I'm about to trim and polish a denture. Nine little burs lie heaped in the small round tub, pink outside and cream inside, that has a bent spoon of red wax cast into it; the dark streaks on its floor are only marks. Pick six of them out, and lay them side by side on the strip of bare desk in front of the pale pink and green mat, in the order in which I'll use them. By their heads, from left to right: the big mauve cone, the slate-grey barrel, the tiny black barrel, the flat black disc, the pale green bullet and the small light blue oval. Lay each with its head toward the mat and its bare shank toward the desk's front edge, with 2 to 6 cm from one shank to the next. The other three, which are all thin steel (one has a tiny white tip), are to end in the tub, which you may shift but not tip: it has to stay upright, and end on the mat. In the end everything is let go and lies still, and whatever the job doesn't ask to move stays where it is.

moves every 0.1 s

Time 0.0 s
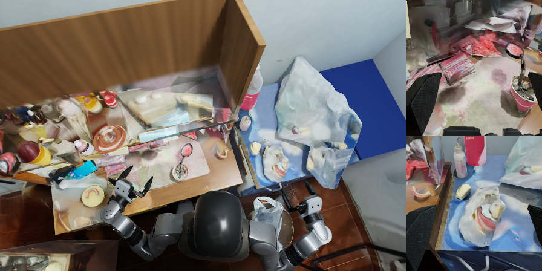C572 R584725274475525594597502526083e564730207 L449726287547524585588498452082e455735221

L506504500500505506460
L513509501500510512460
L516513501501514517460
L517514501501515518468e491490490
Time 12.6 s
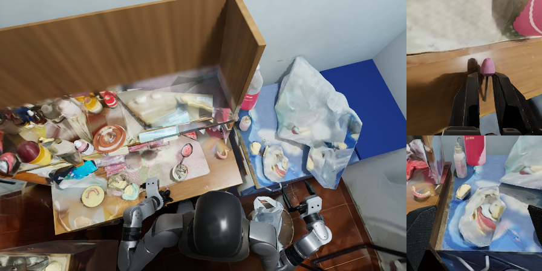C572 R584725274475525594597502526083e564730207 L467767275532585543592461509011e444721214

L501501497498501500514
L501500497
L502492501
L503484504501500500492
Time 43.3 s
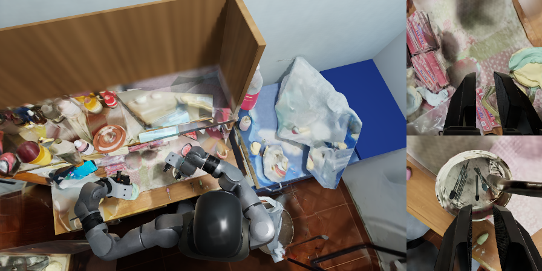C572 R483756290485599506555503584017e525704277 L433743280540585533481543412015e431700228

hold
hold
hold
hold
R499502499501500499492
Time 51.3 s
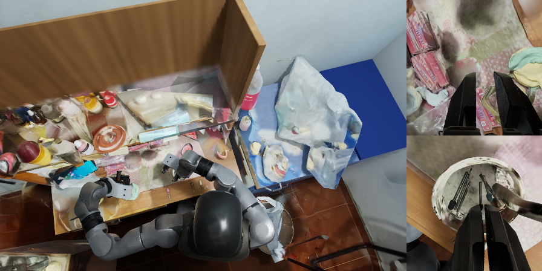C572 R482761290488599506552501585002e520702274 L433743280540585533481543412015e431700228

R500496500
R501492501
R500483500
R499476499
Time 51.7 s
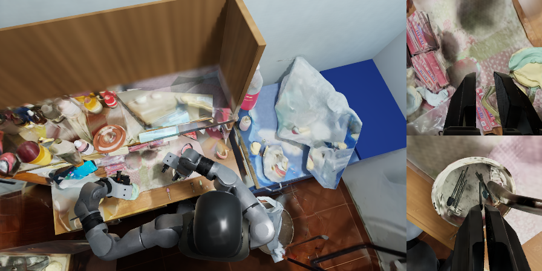C572 R482759291489599507552499585002e520701275 L433743280540585533481543412015e431700228

R499482497
R499491497
R499497498
R500499499
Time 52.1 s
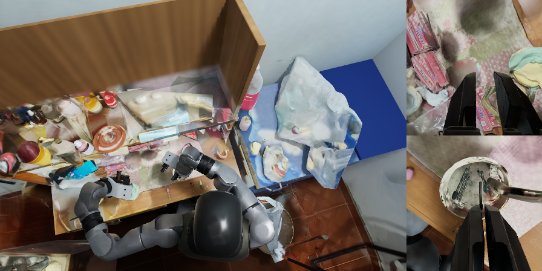C572 R482754291489599507552500585002e521699275 L433743280540585533481543412015e431700228

hold
hold
hold
R500487498499495499499
R500474498499490498499
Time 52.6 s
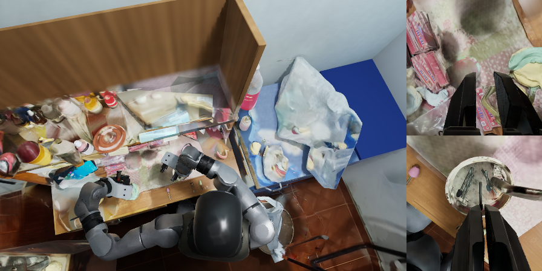C572 R481751290488599505549501587002e520697275 L433743280540585533481543412015e431700228

R504475489499484496499
R507485480498482494499
R506501472496479495499
R503513470496478495499
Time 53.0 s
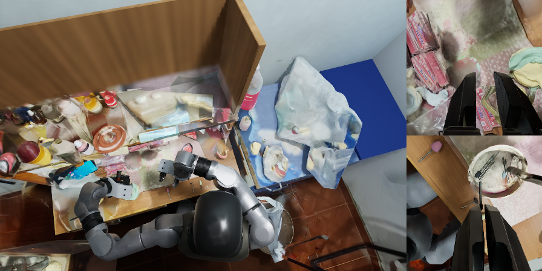C572 R482746283492600500527502596002e520691275 L433743280540585533481543412015e431700228

R503513482499463497499
R502506497504447500499
R503503506507435502499
R503505501505432501499
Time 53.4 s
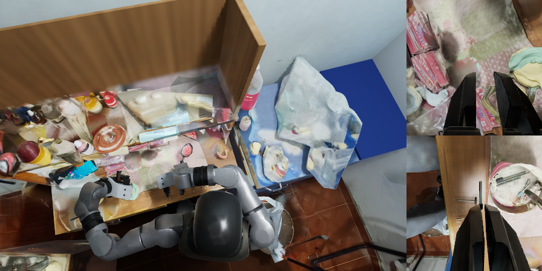C572 R482748279492600498466500594002e522685276 L433743280540585533481543412015e431700228

R502504500504431501499
R501502501504431501499
R500501502504431502499
R500501502504431502499e511507507
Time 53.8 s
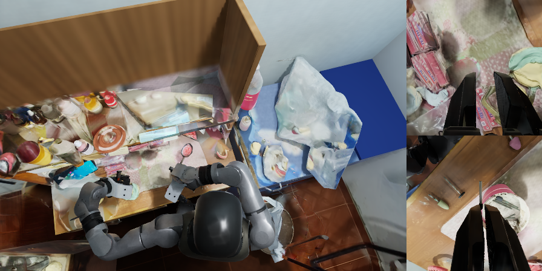C572 R483749278493600495412496548002e525681277 L433743280540585533481543412015e431700228

R499512498502447501499e504517505
R498523496501464499499
R498528497500475498499
R499528500499480498499
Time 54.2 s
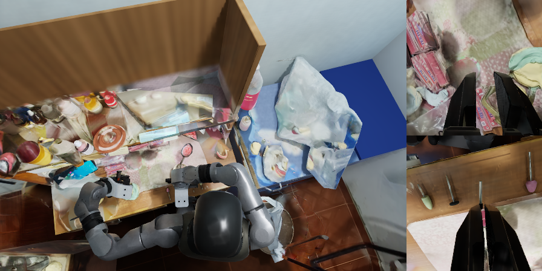C572 R483757274498599490400497493002e524689278 L433743280540585533481543412015e431700228

R499520505499486499499
R499517506500490500499
R499515506500492500499
R500514505500493500499
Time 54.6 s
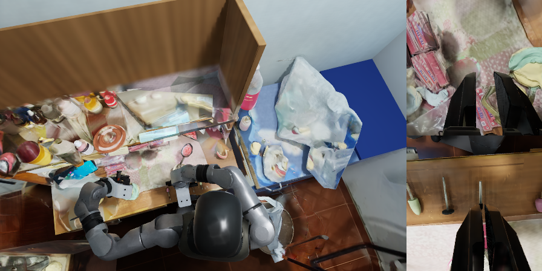C572 R483764274500599487402498480002e521696276 L433743280540585533481543412015e431700228

R500511505501494500499
R500508505501496500499
R500508504
R500507504
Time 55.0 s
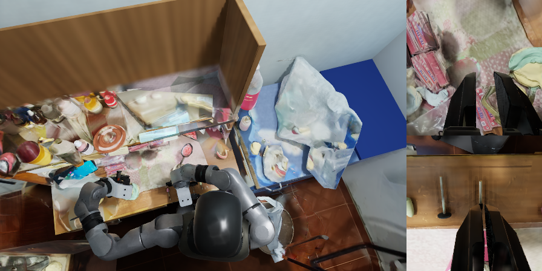C572 R483767275501599486403498476002e520699275 L433743280540585533481543412015e431700228

R500507504
R499507503
R499507503
R500505504
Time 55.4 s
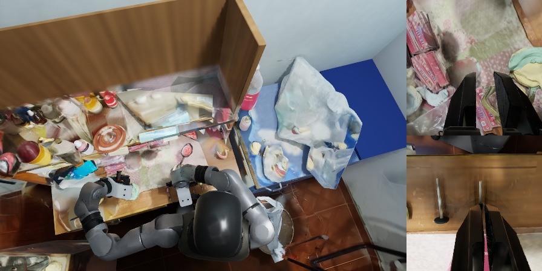C572 R483769275501599486403498476002e520701274 L433743280540585533481543412015e431700228

R500503504
R500501503
R500501502
R500501502
R500501502
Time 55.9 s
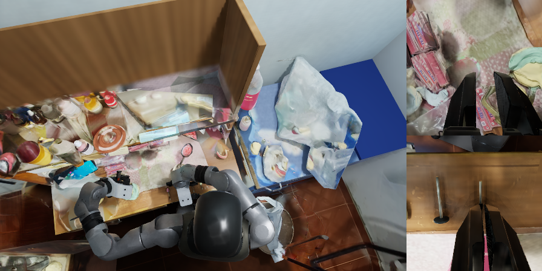C572 R483769275501599487403498476002e520701274 L433743280540585533481543412015e431700228

R500501502
hold
hold
hold
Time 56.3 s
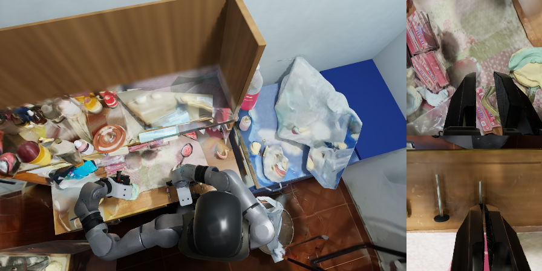C572 R483770276501599487403498476002e520701274 L433743280540585533481543412015e431700228

hold
R500499500500500500514
R500499500500500500507
R500492501
R500486502
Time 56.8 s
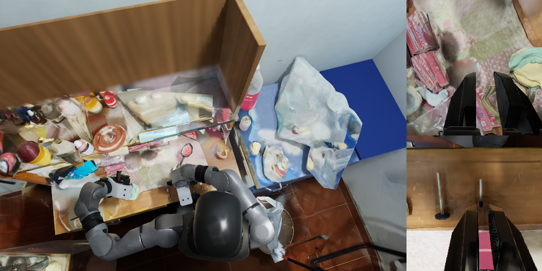C572 R483768276501599488403498475008e520700275 L433743280540585533481543412015e431700228

R499478502502505500500
R499474500502511501500
R499473501504516501500
R499474501504519501500
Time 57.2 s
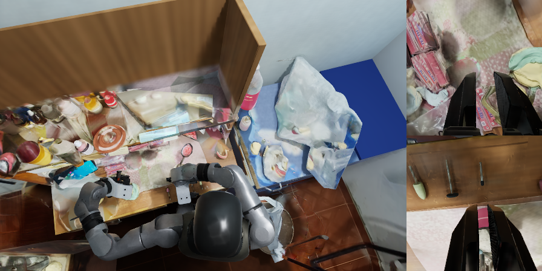C572 R483760279499600494401499487008e522692277 L433743280540585533481543412015e431700228

R499475504505520502500
R499476508505520502500
R499485505503537502500
R499493501501554502500
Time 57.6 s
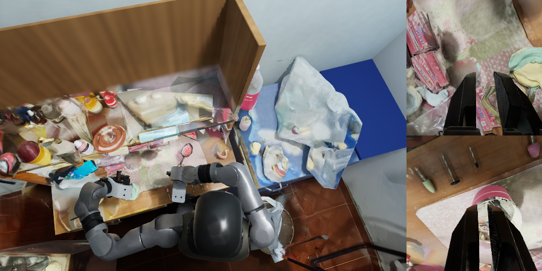C572 R483753281497600501402497521008e524687277 L433743280540585533481543412015e431700228

R500497500499566501500e497512500
R501498500499568501500e493519498
R501492509502552502500
R503485519505536502500
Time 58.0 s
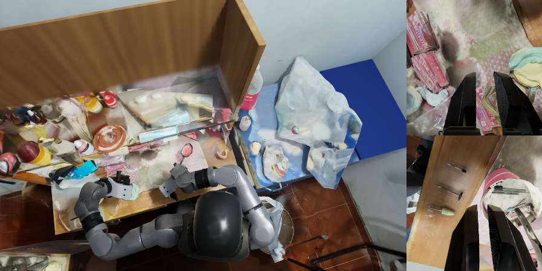C572 R483753283497600504439495579008e522691277 L433743280540585533481543412015e431700228

R503491522506523503500
R501498520505518503500
R501502518504515503500
R500501511503509502500
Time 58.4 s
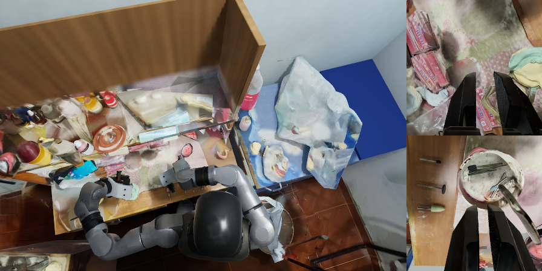C572 R483752289495599511457488590008e522692277 L433743280540585533481543412015e431700228

R500503506502506502500
R499505503501504501500
R499506503501504501500
R499505503501504501500
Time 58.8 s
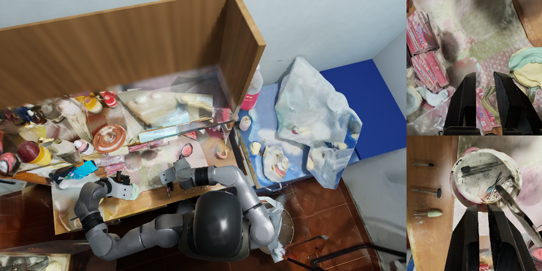C572 R483754290495599512461487591008e522694277 L433743280540585533481543412015e431700228

R500505504502504501500
R500505504502504501500
R500504504502504501500
R500502503501503501500
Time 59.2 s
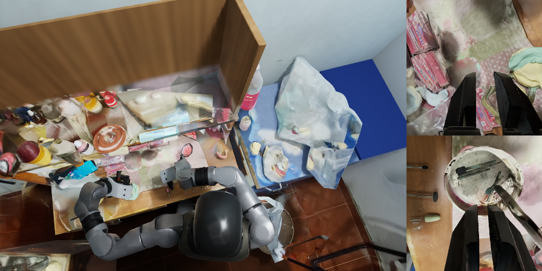C572 R483756291495599513466486593008e522696276 L433743280540585533481543412015e431700228

R499500502
hold
R499499501
hold
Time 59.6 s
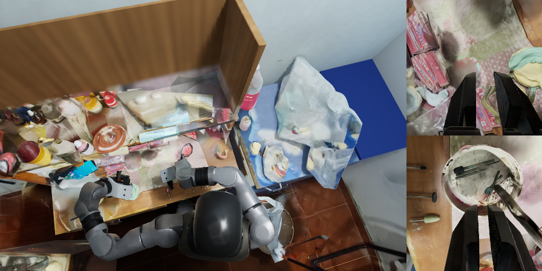C572 R483757291495599514467485593008e522696276 L433743280540585533481543412015e431700228

hold
hold
hold
hold
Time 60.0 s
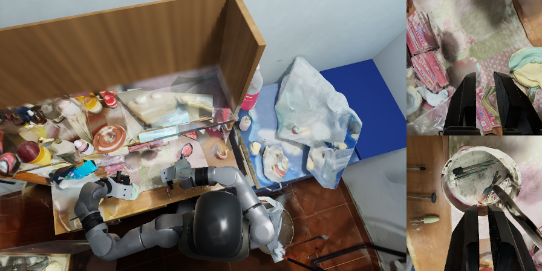C572 R483756292494599514468485593008e522697276 L433743280540585533481543412015e431700228

hold
hold
R500502500500500500493
R500504501500500500493
R501506501
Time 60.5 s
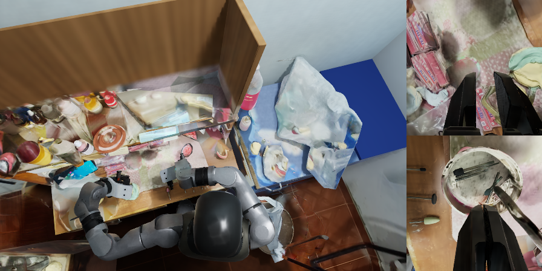C572 R483757291494599514468485593000e522697276 L433743280540585533481543412015e431700228

R501506502
R501506502
R501507503
R500506502
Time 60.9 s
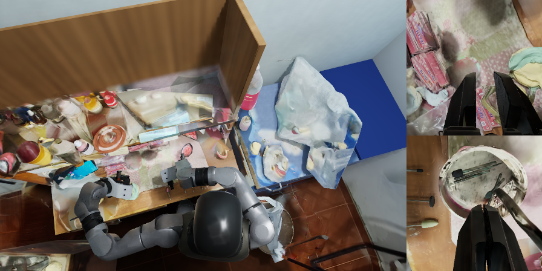C572 R483759292494599514468485594000e522698276 L433743280540585533481543412015e431700228

R500504502
R500502501
hold
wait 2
R501501501
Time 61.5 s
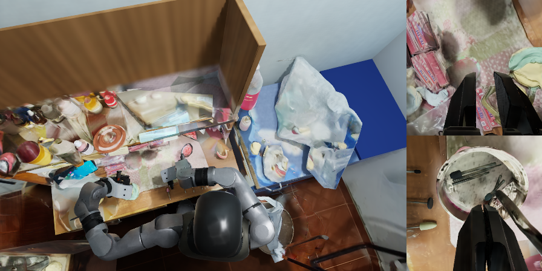C572 R483760292494599514468485593000e522699276 L433743280540585533481543412015e431700228

R501502502
R500503502
R500505502
R500505501
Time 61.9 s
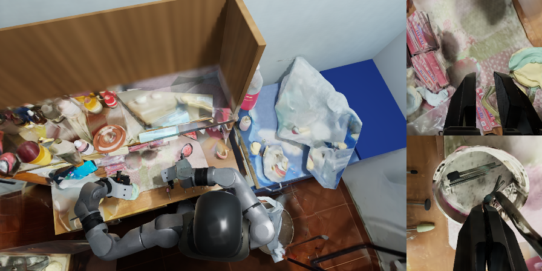C572 R483761292494599514468485593000e521700276 L433743280540585533481543412015e431700228

R500505501
R500500500
hold
R500500499
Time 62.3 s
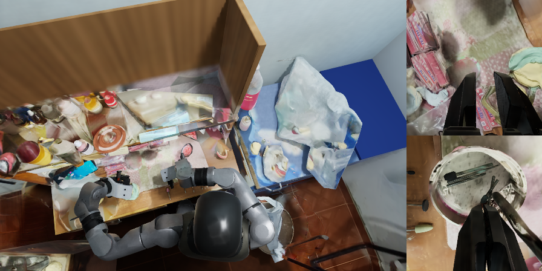C572 R483761293494599515468484593000e521700276 L433743280540585533481543412015e431700228

hold
hold
R501499498
R501499498
R498500498
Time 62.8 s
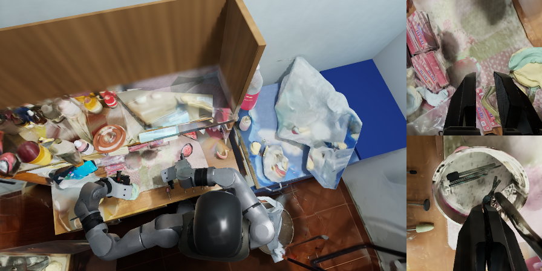C572 R483761292494599515467484593000e521700276 L433743280540585533481543412015e431700228

R495501499
R494501499
R493501497
R493501496
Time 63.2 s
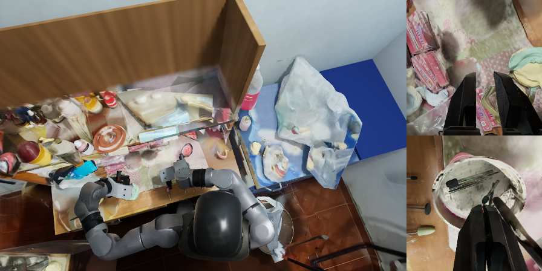C572 R482761292495599515469484594000e520700274 L433743280540585533481543412015e431700228

R492501495
R495498497
R498495498
R500487498
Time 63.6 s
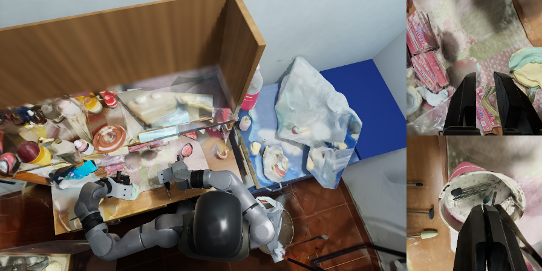C572 R480761291494599514468485593000e518700274 L433743280540585533481543412015e431700228

R500481497
R507475495
R514473494
R512481496
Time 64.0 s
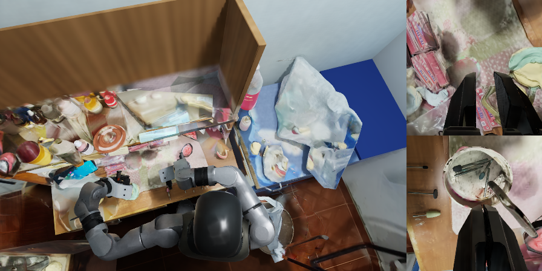C572 R483752291494599515468484593000e522694276 L433743280540585533481543412015e431700228

R504492495
R499498496
hold
hold
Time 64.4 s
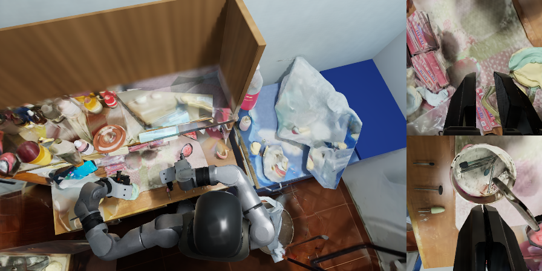C572 R484751290494599514468485593000e523693277 L433743280540585533481543412015e431700228

hold
hold
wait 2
R499497500500507503514
R499494500501513506509
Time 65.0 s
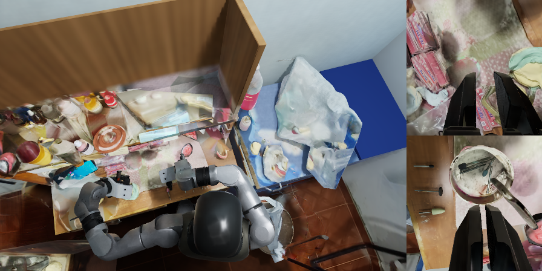C572 R483750290493599515472484595007e523694277 L433743280540585533481543412015e431700228

R497499499501517508505
R495503500501517508500
R494506500501517508500
R493506502502517508500
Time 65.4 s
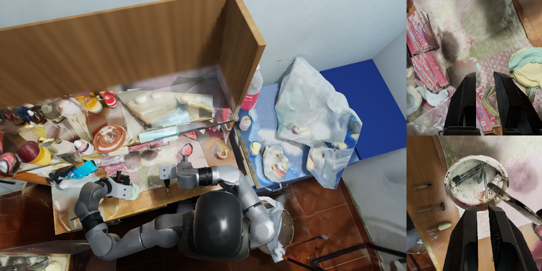C572 R482751291486597519495480598009e523700277 L433743280540585533481543412015e431700228

R494508499500517508500
R494508496499515508500
R495506496498511506500
R496505496498507505500
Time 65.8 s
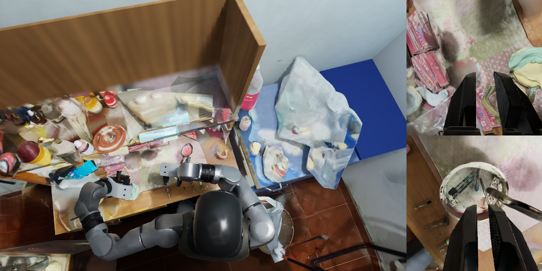C572 R481753291482596522513480597009e524704276 L433743280540585533481543412015e431700228

R496505498499504504500
R496506497499504503500
R495505499500504503500e501500501
R495506498499504503500e502498502
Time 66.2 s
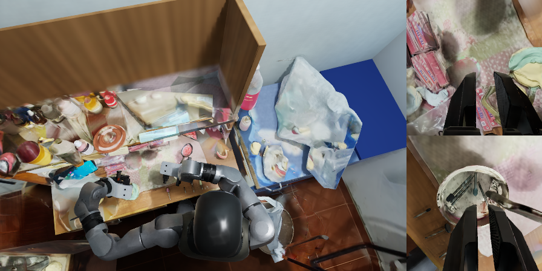C572 R480755292480595523521481596009e525706276 L433743280540585533481543412015e431700228

R496505496
R498503496
R499501498
R499501498
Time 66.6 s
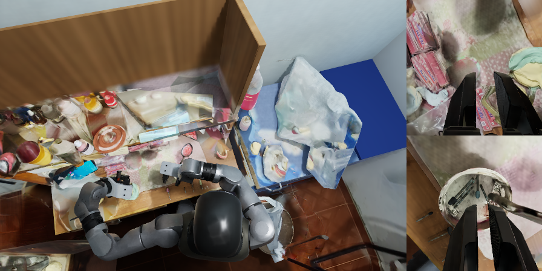C572 R480756291480595522522482596009e525705277 L433743280540585533481543412015e431700228

R498501498
R498501498
R499501498
R499500498
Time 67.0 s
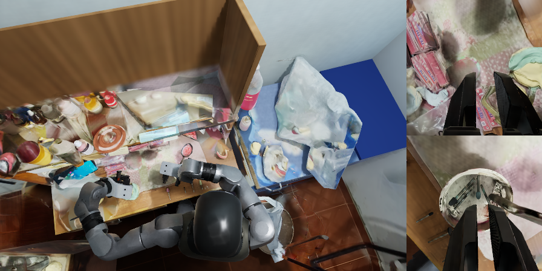C572 R480756291480595522522482596009e525705276 L433743280540585533481543412015e431700228

R499500498
hold
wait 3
R500502500
R499504501499501500500
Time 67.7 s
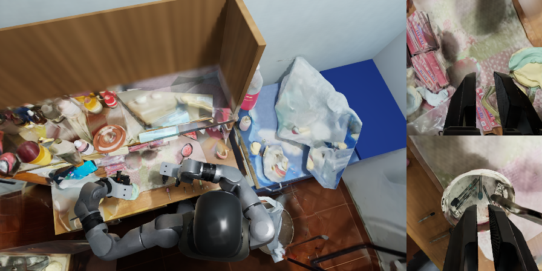C572 R479756290479595521522483596009e525705276 L433743280540585533481543412015e431700228

R499506502
R500506505500502500500
R500505506
R500505505e500493502
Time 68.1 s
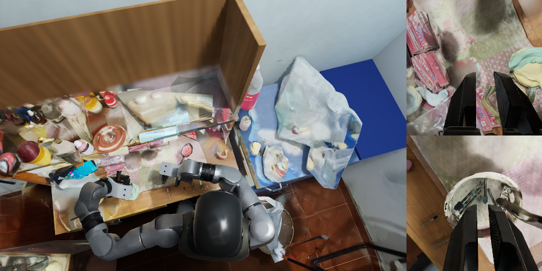C572 R479758290479596520523485596009e525705276 L433743280540585533481543412015e431700228

R500505505e500492502
R500504502
R501503502
R501500503
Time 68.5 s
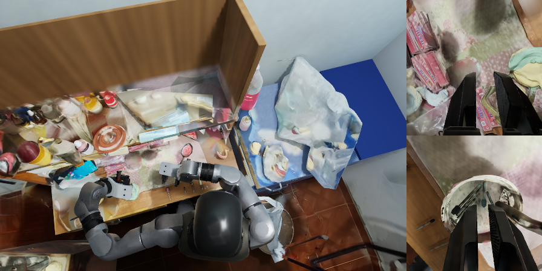C572 R478759291479596521522484596009e525704277 L433743280540585533481543412015e431700228

R501500503
R501500503
R501500503
R501500502
hold
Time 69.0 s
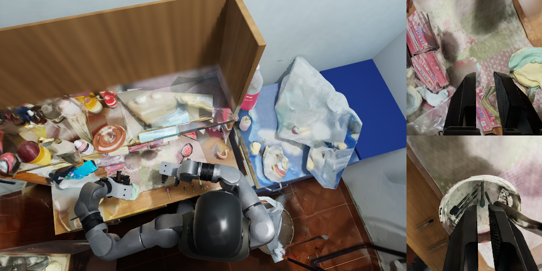C572 R478760291479596521523484596009e525704277 L433743280540585533481543412015e431700228

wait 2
R500501501
R500502501
R499504501
R499504502
R499504502
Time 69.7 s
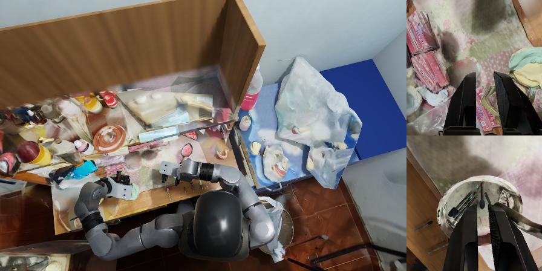C572 R478761291479596520524485596009e524704277 L433743280540585533481543412015e431700228

R499503502
R499502501
R500500500500500500500
hold
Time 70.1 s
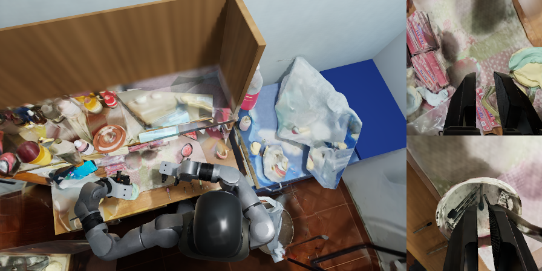C572 R478761292479596520523485596009e524704276 L433743280540585533481543412015e431700228

hold
hold
R500501500500500500491
R500501500500500500491
R502497501
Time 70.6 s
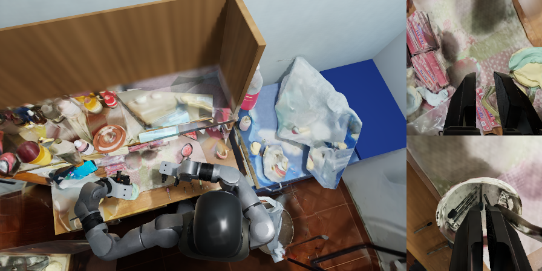C572 R478761292479596520524485596003e524703277 L433743280540585533481543412015e431700228

R503492501
R506483501
R506475499
R504481498
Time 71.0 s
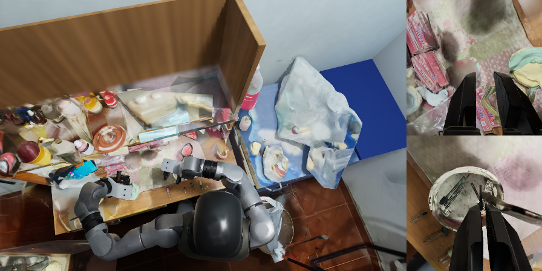C572 R481755293480595522525484596003e526702278 L433743280540585533481543412015e431700228

R500491496e502490503
R498498497e500493501
R498500498
R499500497
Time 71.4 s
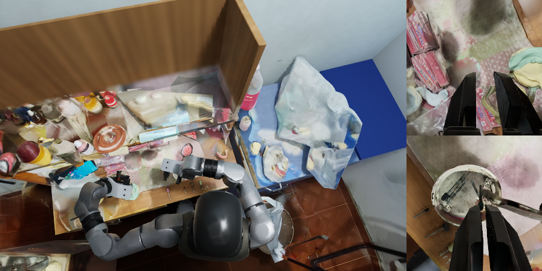C572 R481754293479595521524484596003e527700279 L433743280540585533481543412015e431700228

R499500498
R499499498
hold
hold
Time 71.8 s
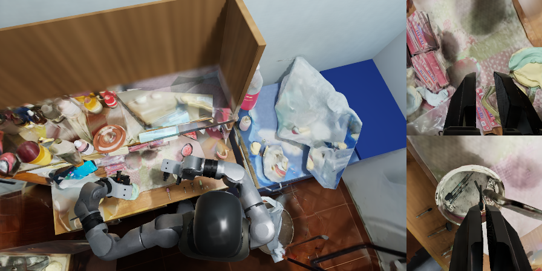C572 R481754292479596520524485596003e527700279 L433743280540585533481543412015e431700228

hold
hold
R509500498499496498497
R519500494497492496497
R525501492496486493497
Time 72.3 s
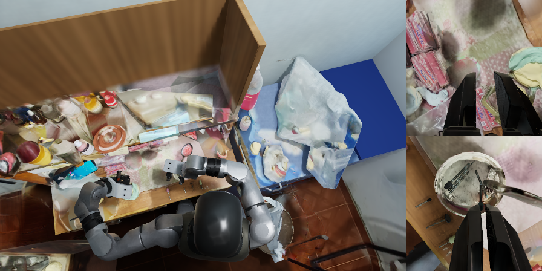C572 R484753291480597516518487598003e530698280 L433743280540585533481543412015e431700228

R524502490495483492497
R524504492495482491497e509479504
R524506493494482492497e509479503
R523508493493482493497
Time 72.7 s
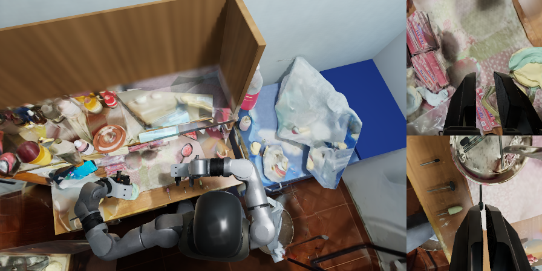C572 R493754288487599505496494600003e534692282 L433743280540585533481543412015e431700228

R523510492493481494497
R515507497498464496497
R507503500503447499497
R502502502506435501497
